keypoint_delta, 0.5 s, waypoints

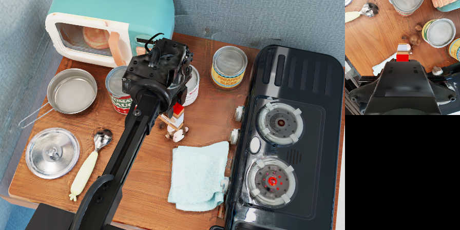R -3 629 291, -1 100 1, 62 -1 79, 17. Camera 773, 0 92 40, 100 0 0

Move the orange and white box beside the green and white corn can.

R549516534507499517498500481
